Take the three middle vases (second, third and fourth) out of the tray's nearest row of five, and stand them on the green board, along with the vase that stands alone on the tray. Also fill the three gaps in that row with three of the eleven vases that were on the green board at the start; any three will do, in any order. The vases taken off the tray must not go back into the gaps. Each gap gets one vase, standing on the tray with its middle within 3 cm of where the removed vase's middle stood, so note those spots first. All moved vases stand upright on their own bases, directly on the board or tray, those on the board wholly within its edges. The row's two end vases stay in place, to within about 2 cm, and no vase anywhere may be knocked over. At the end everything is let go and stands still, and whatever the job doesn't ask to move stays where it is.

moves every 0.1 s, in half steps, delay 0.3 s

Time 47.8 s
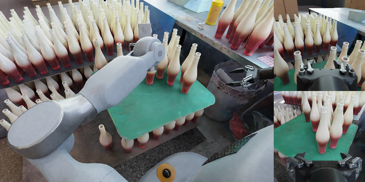C547 R609625389431558543553500585102e690588270 L502599422492544589600500509059e451575286

L536498491500506500500
L527496493
L522496494
L521496496501504498500e503484502
L516496496e500482500
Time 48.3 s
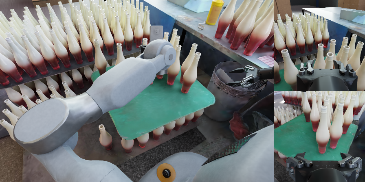C547 R609625389431558543553500585102e690588270 L514599419497544590600500504059e453574288

L511494497
L514496496501502503500
L516498496
L511498497
L505496499
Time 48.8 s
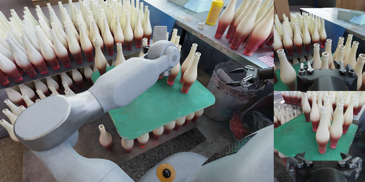C547 R609625389431558543553500585102e690588270 L518599418499544590600499502059e454573289

L503496499
hold
hold
hold
hold
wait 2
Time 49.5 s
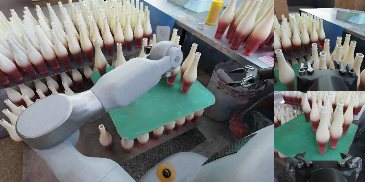C547 R609625389431558543553500585102e690588270 L520599418499544590600500501059e454573290

L500506512
L498514522
L496532542
L496542551
L496536539
L492528533
L495524532
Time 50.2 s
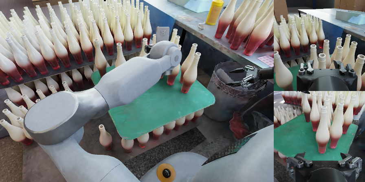C547 R609625389431558543553500585102e690588270 L521602424500543590600500500059e457573292

L494526529
L496522523
L495518520
L497514512
L496512511
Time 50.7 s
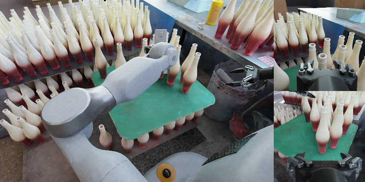C547 R609625389431558543553500585102e690588270 L520607432499543590600500501059e461576296

L497514512
L497514512
L497514512
L498512511
L497510505
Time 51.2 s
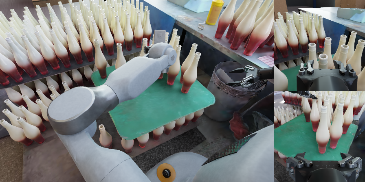C547 R609625389431558543553500585102e690588270 L520610435499543590600500501059e462577298

L497506501
L497504501
L497504501
L497504501
L500504500
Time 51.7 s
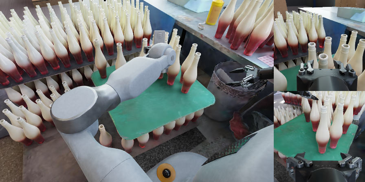C547 R609625389431558543553500585102e690588270 L520611437499543590600500501059e463577299

hold
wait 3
L500500500501500498460
L500500500501500498460
L498500499498500499460
L500498500500502500470
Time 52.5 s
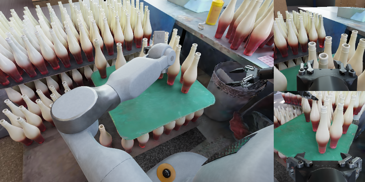C547 R609625389431558543553500585102e690588270 L520611437499543590600500501054e463578299

L500498500500502500473
L500498500500500500473
L500498500500500500473
L501490498
L501480498
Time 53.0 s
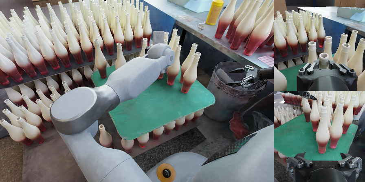C547 R609625389431558543553500585102e690588270 L520612437500544590600500500028e463578299

L502456497
L502432497
L503432499
L502448501
L500474500
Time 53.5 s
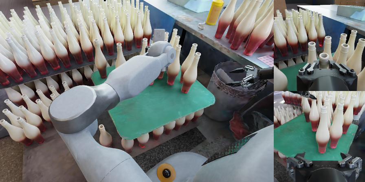C547 R609625389431558543553500585102e690588270 L520609435500545589600500500028e463576299

L499482502
L499486502
L499486502
L499488502
L499490502
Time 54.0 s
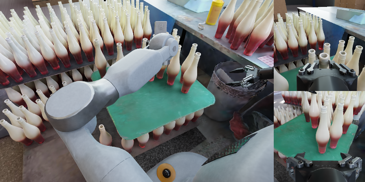C547 R609625389431558543553500585102e690588270 L521602435500545589600500500028e463573298

L499494502
L499496502
L500498500
hold
hold
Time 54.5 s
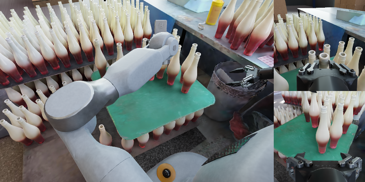C547 R609625389431558543553500585102e690588270 L521601435500544590600500500028e463572298

L488498493500498500490
L475496483500496500490
L457494470500492500490
L446494461500490500490
L451494464500492500490
L452494463500492500490
L450494459500492500490
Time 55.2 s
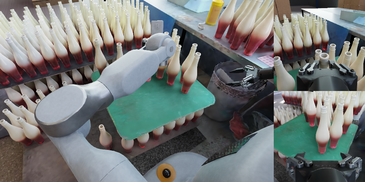C547 R609625389431558543553500585102e690588270 L513600431496544590600500505028e459572294

L447494460500492500490
L447494460500492500490
L447492460500490500490
L447492460500490500490
L449492461501492498490
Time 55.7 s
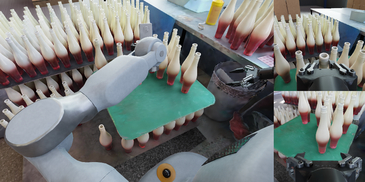C547 R609625389431558543553500585102e690588270 L499598421488544589599500513028e451572285

L447494460501492498490
L446494461498490499490
L447496460498492499490
L445492459500492500490e479512457
L444496460499490502490e482514459
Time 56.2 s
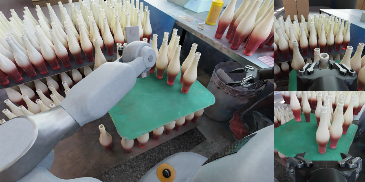C547 R609625389431558543553500585102e690588270 L484596411480544588597499523028e444572274

L448502462500492500490
L446506461500492500490
L442508461498490499490
L444512465498490499490
L443514466500490500490
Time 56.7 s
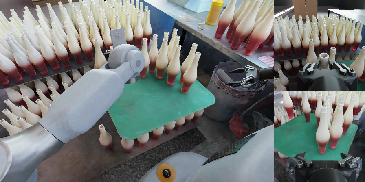C547 R609625389431558543553500585102e690588270 L469595401473543586595499531028e439574263

L441518465499490502490
L443524466497492501490
L442530468498492499490
L443532471498490499490
L445538472498490499490
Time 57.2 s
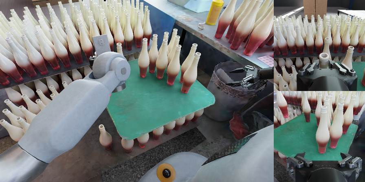C547 R609625389431558543553500585102e690588270 L453596392465543583592499539028e436575252

L444540474497492501490
L444542474497492501490
L444542476498490499490e497528473
L443546478498490499490e499530474
L443546478498492499490
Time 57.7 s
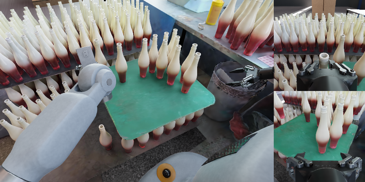C547 R609625389431558543553500585102e690588270 L438603385458543580588500547028e434578243

L442542477498492499490
L440546476498490499490
L443548478498490499490
L444548476497492498490
L443546475498492499490
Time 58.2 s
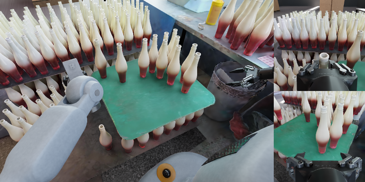C547 R609625389431558543553500585102e690588270 L423611380452543576584500554028e434583236

L440544476498490499490e503524483
L444548476498490499490e503526488
L444546476498490499490
L443542475498490499490
L442544477498490499490
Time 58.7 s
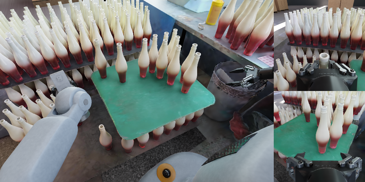C547 R609625389431558543553500585102e690588270 L409621374446543572580500561028e434586231

L442548477498492499490
L443546475498492499490
L441546474497490501490
L442546477497490501490e504524498
L443548478498490499490e504526498
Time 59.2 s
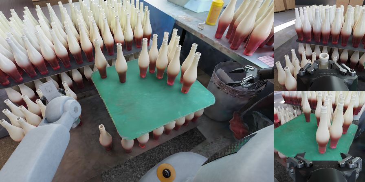C547 R609625389431558543553500585102e690588270 L394630369440543567575499567028e435589229

L444546481499492497490
L442544484498492499490
L440542483498490499490
L442546492498492499490
L440548495498494499490
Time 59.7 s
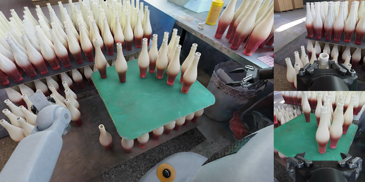C547 R609625389431558543553500585102e690588270 L379639364435544562569500572028e436593228

L440548495498492499490
L440548507498494499490e506530536
L445546523498496499490e509532547
L452542523
L459544529
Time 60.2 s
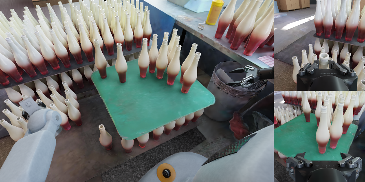C547 R609625389431558543553500585102e690588270 L364649363431544558564499577028e436596234

L467552536499500502490
L484540523
L490552506
L487566502
L494582506
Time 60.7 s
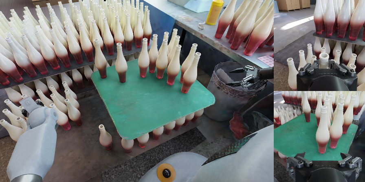C547 R609625389431558543553500585102e690588270 L355658372431543558564499577028e439603247

L498576503
L495562497
L494550494e517530515
L498542496e516528512
L499536497
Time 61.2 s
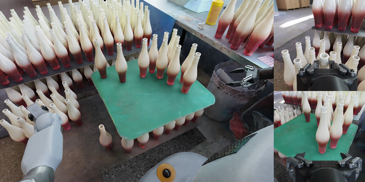C547 R609625389431558543553500585102e690588270 L353672375431543558564499577028e442608254

L501528498
L499522497
L500520500
L502522501
L503522499
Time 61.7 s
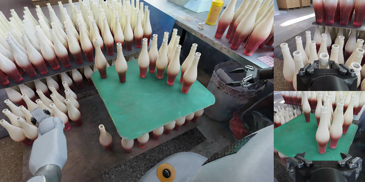C547 R609625389431558543553500585102e690588270 L352680374430543557564500577028e446613258

L501522498
L501516498
L503510499
L503508499
L504506500
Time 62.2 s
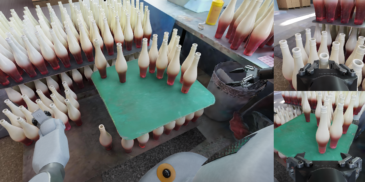C547 R609625389431558543553500585102e690588270 L351683374430543557563500577028e447614260

L503506499
hold
hold
hold
L500502500500502500533
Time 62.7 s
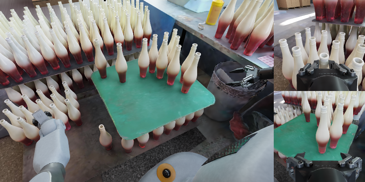C547 R609625389431558543553500585102e690588270 L352684374431544557564500577028e447615260

L500500500500502500533
L499502497498500499528
L499502497498500499510
L501502498
hold
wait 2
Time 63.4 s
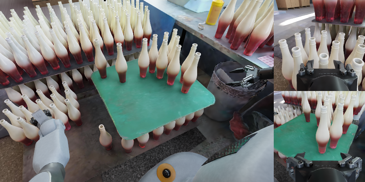C547 R609625389431558543553500585102e690588270 L351684375431543558564500577059e447614259

L508490495
L513478489
L527454479
L540436472
L524442463503498499500
L504458458503496499500
L497482470
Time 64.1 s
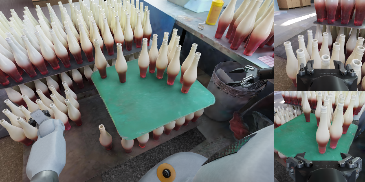C547 R609625389431558543553500585102e690588270 L354678370430544556563501578059e444612252

L486496473500496500500e501508479
L481502473501494498500e504512486
L475504467501494498500
L477500472
L483502478500496500500
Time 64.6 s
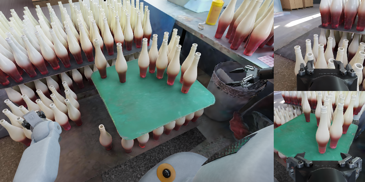C547 R609625389431558543553500585102e690588270 L354671361429544555561500579059e440609241

L487502483
L488502486
L486500485500496500500
L486500485
L488500488
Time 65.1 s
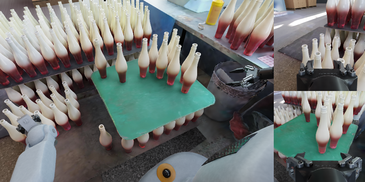C547 R609625389431558543553500585102e690588270 L350671356427544553559500581059e440609238

L489500487
L493500491
hold
hold
hold
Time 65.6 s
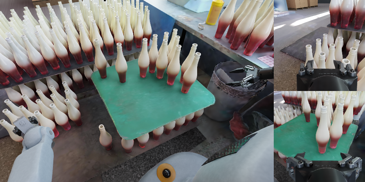C547 R609625389431558543553500585102e690588270 L347671353426544551557500582059e440609237

L491506507501498498500
L481514512
L463524523
L451528524
L460522513
L464518506
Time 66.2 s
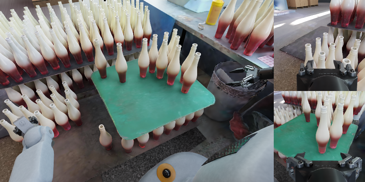C547 R609625389431558543553500585102e690588270 L345674355427545552557499582059e441610241

L466516510
L471516511
L474512505
L476508502
L483504502
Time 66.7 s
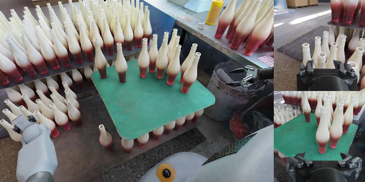C547 R609625389431558543553500585102e690588270 L337680361427545552557499582059e445613255

L485502503
L485502503
L485504503
L485504503
L487502499
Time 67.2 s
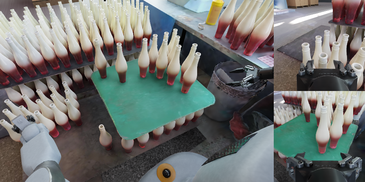C547 R609625389431558543553500585102e690588270 L334683362427545551557499582059e448613265

L489496496
L491494492
L495496497
hold
L499496502
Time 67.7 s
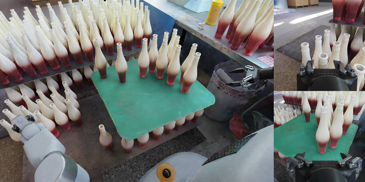C547 R609625389431558543553500585102e690588270 L332684363426545551557499582059e453613274

L499494502
hold
hold
hold
L500500500502500501460
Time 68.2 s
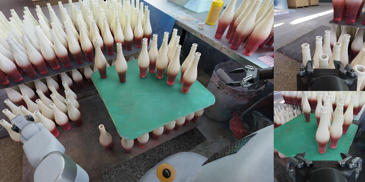C547 R609625389431558543553500585102e690588270 L331683363426544551556499583059e452613273

L500500500502500501460
L501504498500500500460
L501504498500500500470
L501504498500500500473
L501504498500500500473
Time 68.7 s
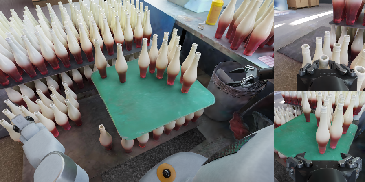C547 R609625389431558543553500585102e690588270 L331683363426544551557499582029e452613273

L501504498500500500473
L501492498
L501480498
L504448500
L506416506
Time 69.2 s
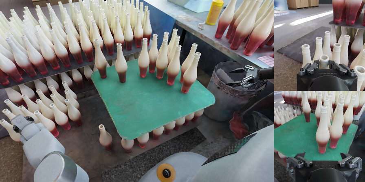C547 R609625389431558543553500585102e690588270 L331683363426544551556500583028e452613272

L510396515
L511394520
L509416519
L504438514
L499464509
